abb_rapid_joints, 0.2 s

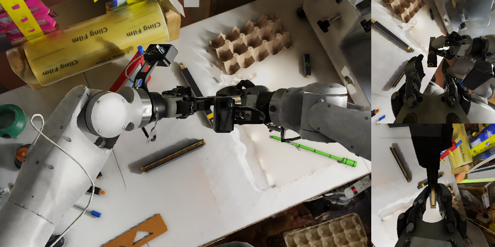R joints 81 -33 -70 -117 -9 -19 19, 469 -201 212, 58 50 -64, 81 -36 46, 19. L joints 138 81 -147 -69 -80 -10 -47, 469 -138 260, 0 -79 -62, -58 -50 64, 42. Camera 200 2 1063, 28 -12 -95, -39 -92 0
T_ROB_R: MoveAbsJ [81.3,-33.1,-70.0,-117.4,-8.8,-19.3,18.6], vmax, fine, tool0;
T_ROB_R: g_MoveTo 19.1;
T_ROB_L: MoveAbsJ [137.9,80.6,-146.6,-69.0,-80.0,-10.1,-46.5], vmax, fine, tool0;
T_ROB_L: g_MoveTo 42.4;

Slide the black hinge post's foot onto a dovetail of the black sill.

T_ROB_R: g_MoveTo 3.5;
T_ROB_L: MoveAbsJ [138.2,80.9,-146.6,-68.8,-80.0,-10.2,-46.3], vmax, fine, tool0;
T_ROB_L: g_MoveTo 8.9;
